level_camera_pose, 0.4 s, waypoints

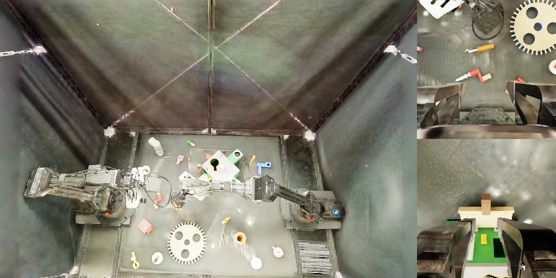R -41 1159 312, 20 96 19, -69 0 73, 25. L -249 978 233, 29 96 0, -1 0 -100, 51. Camera 1250, 1 90 44, 100 -1 0
R490790328520596519431500573025 L438744308529596500499500400051

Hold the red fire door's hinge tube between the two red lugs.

R491782331501600508441494580034 L436751304528596501472509404025
